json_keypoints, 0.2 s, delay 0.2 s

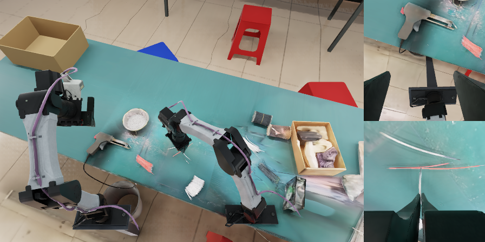R 277 -21 46, 5 5 -100, 57 -82 -1, 1. L 274 351 305, 46 -1 -89, -2 -100 0, 87. Camera -135 -22 978, 53 0 -85, 0 -100 0
{"right": {"points": [271.5, -27.0, 165.9, 271.3, -12.3, 46.3, 283.4, -29.6, 46.0]}, "left": {"points": [218.8, 352.8, 411.7, 273.0, 297.6, 305.5, 275.3, 404.6, 305.0]}}

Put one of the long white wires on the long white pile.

{"right": {"points": [273.2, -33.2, 169.4, 273.3, -18.4, 49.9, 284.9, -34.7, 49.6]}, "left": {"points": [218.9, 352.8, 411.8, 273.0, 297.6, 305.6, 275.3, 404.6, 305.1]}}
